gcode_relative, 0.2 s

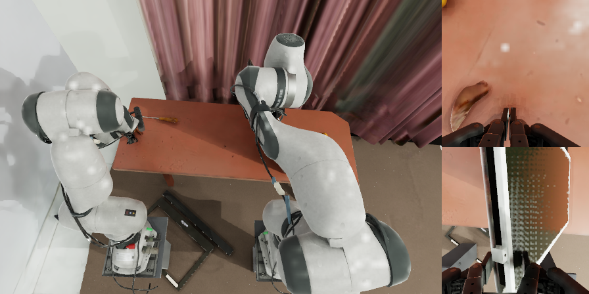R 337 -173 393, -2 7 -100, 0 -100 -7, 42. L 453 390 23, 3 -9 -100, -94 -35 0, 6. Camera -180 -41 1171, 47 0 -88, 3 -100 2

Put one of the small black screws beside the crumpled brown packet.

T1 G91 G1 X0.0 Y0.0 Z0.0 A0.0 B0.0 C0.0 S2.8
T2 G91 G1 X0.0 Y-0.2 Z0.4 A0.0 B0.0 C0.0 S0.2
